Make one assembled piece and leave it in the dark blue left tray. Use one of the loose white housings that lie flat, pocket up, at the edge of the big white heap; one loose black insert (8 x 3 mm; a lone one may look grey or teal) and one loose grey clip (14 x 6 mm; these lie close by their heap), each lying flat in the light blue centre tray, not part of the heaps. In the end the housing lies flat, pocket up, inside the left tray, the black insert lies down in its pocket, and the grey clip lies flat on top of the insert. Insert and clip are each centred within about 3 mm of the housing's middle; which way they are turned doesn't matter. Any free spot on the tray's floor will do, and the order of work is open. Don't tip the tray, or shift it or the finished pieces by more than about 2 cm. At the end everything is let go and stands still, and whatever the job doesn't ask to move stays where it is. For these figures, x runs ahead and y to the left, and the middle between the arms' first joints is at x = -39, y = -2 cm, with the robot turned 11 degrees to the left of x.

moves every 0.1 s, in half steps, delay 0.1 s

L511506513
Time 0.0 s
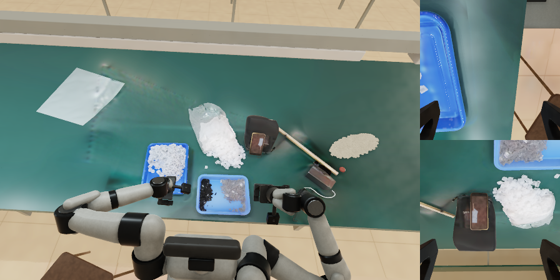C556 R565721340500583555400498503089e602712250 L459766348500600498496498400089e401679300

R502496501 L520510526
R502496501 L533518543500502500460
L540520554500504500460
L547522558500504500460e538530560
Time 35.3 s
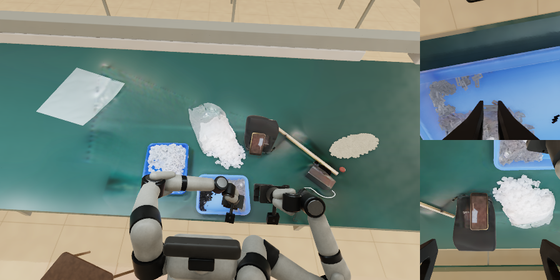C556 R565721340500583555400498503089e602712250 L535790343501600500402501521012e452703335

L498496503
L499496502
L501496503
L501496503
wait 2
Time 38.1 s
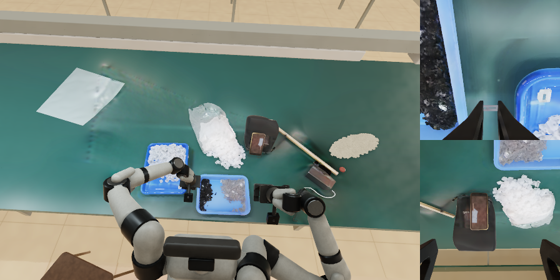C556 R565721340500583555400498503089e602712250 L480790368500600499400500504012e424690326

L441510528500496500500
L449516523501496498500
L454518519500494500500
L471516501
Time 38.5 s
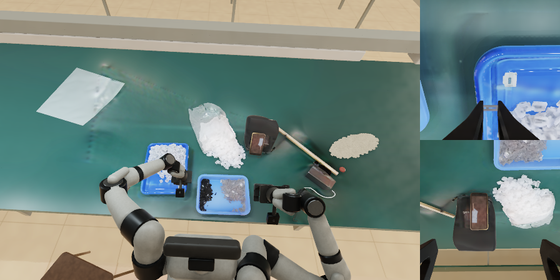C556 R565721340500583555400498503089e602712250 L470791374500600501400500500012e422689325

L486520501
L492526502
L488530500498500499500
L497526498
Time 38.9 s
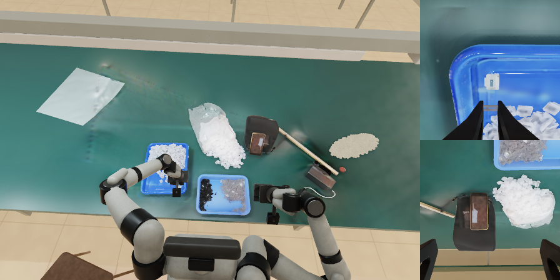C556 R565721340500583555400498503089e602712250 L466794375499600500400499498012e422691325

L501518498
L501516498
L504516498
L504516498
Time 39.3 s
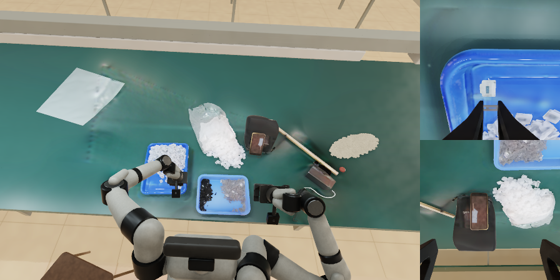C556 R565721340500583555400498503089e602712250 L466797375500600500400500498012e423693325

L504516498
L504516498
L504514498
L504510498
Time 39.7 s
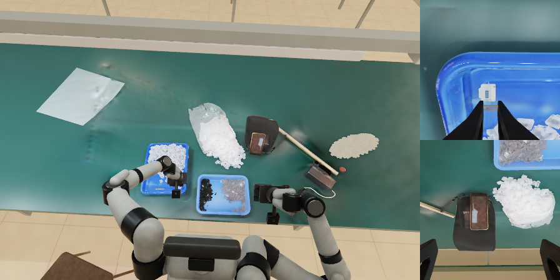C556 R565721340500583555400498503089e602712250 L466799375500600500400500498012e423694325

L504506498
L503506499
L504506498
L503504499
L502504497
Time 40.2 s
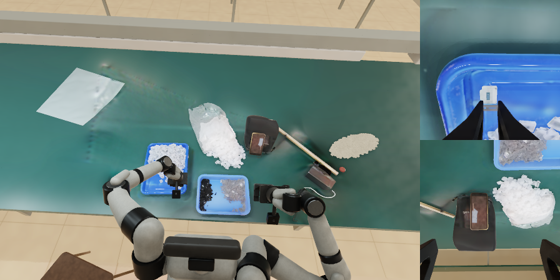C556 R565721340500583555400498503089e602712250 L466799375500600500400500499012e423694325

hold
hold
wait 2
L500504500
L501508498
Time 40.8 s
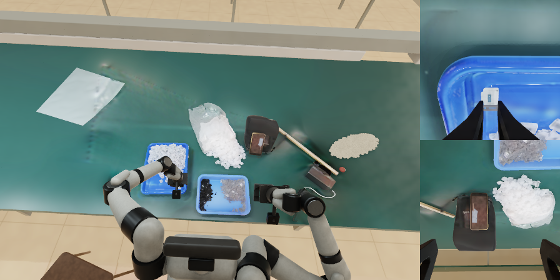C556 R565721340500583555400498503089e602712250 L466800375500600500400500499012e423695325

L501510498
L503508499
L500508500
L501504503
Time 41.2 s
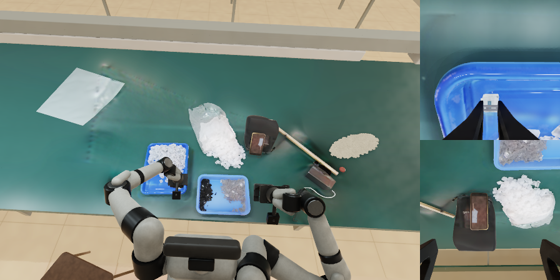C556 R565721340500583555400498503089e602712250 L466801374500600499400500500012e424696326

hold
L502498504
L501498503
hold
hold
L501498503
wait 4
L502500501500498500514
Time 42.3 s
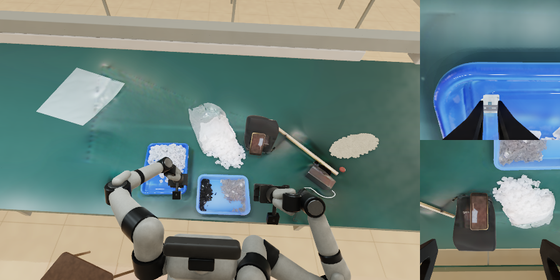C556 R565721340500583555400498503089e602712250 L466802374501600500400501499012e424696326

L500500500500498500510
L500500500500500500506
hold
hold
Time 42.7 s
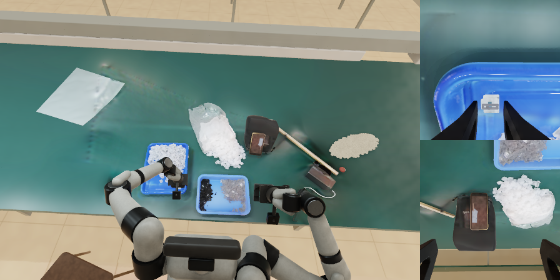C556 R565721340500583555400498503089e602712250 L466801374501600499400501499022e424695325

hold
L500492500
L500484500
L500468500
L497456501
L490456501
L490462497
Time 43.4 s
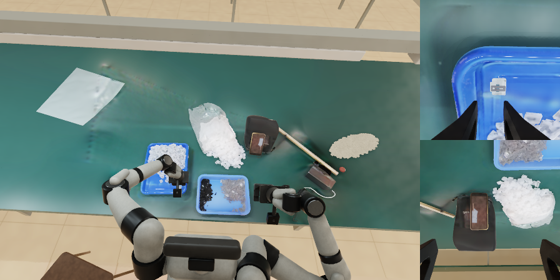C556 R565721340500583555400498503089e602712250 L468794376503600501400503498022e423692325

L491482492
L492494493
L492502493
L493502491
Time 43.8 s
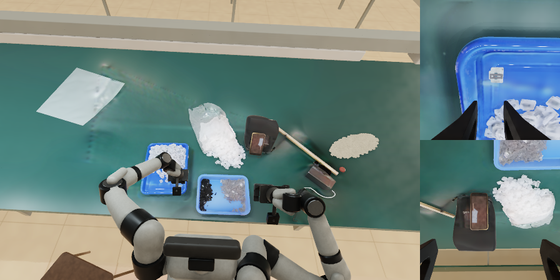C556 R565721340500583555400498503089e602712250 L468791376502600501400502498022e422690324

L493502491
L492502493
L494500494
hold
hold
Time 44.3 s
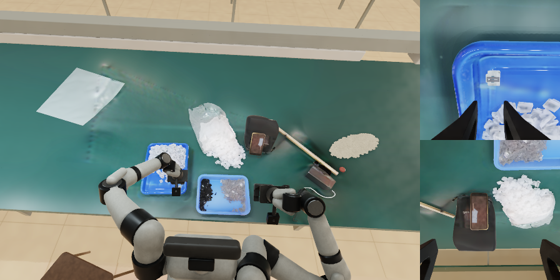C556 R565721340500583555400498503089e602712250 L467792375501600500400501499022e422690324

hold
hold
hold
hold
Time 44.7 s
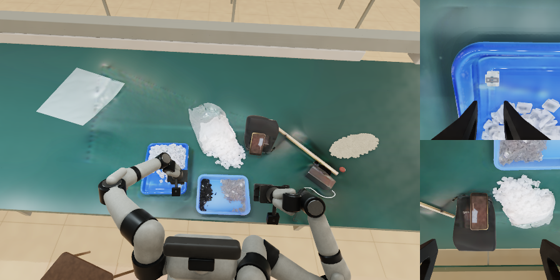C556 R565721340500583555400498503089e602712250 L467791375501600500400501499022e422690324

hold
hold
hold
hold
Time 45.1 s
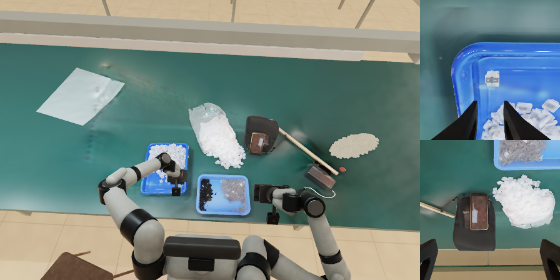C556 R565721340500583555400498503089e602712250 L467791375501600500400501499022e422690324

hold
hold
hold
hold
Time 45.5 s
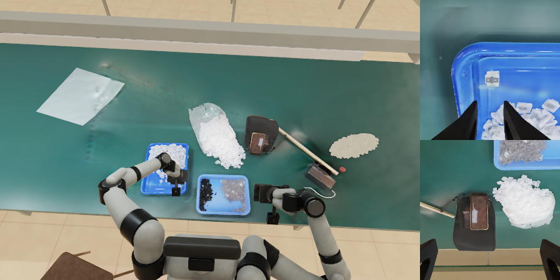C556 R565721340500583555400498503089e602712250 L467791375501600500400501499022e422690324

done
